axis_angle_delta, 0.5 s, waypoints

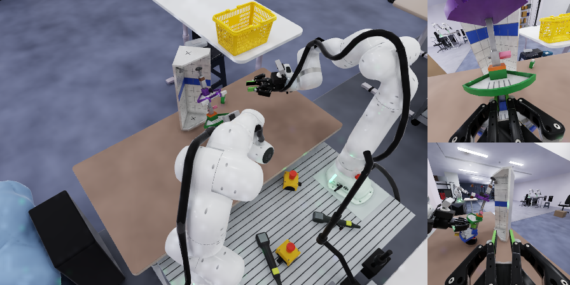R 527 -236 198, 48 88 2, 88 -47 8, 35. L 464 7 120, 92 -1 -38, -1 -100 0, 18. Camera -274 578 1171, 50 -38 -78, -60 -80 0

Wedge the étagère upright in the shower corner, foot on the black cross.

right position: 0.0 0.0 0.0; gripper: 3.6
left position: 8.0 -0.2 0.5; rotation: -0.27 -0.96 0.04 2.0; gripper: 0.0
